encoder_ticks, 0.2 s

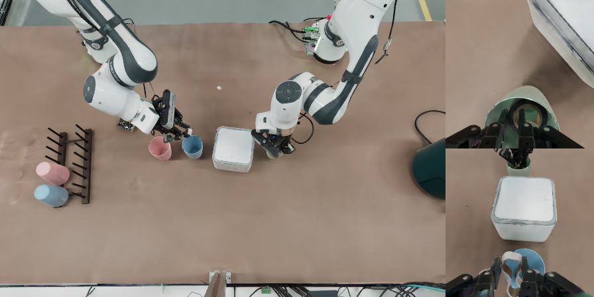R joints 5 15 29 -123 49 149 -97, 489 -112 188, 0 59 -80, 100 -1 -1, 26. L joints -18 25 -15 -119 25 144 -2, 519 235 84, 11 10 -99, -75 -65 -14, 14. Camera 873 34 1054, -35 -1 -94, 0 100 -2
2102,2222,2383,645,2610,3745,948,26,1849,2328,1875,694,2336,3691,2031,14

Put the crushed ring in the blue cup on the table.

2091,2267,2396,687,2647,3748,897,0,1849,2326,1873,691,2336,3692,2031,0
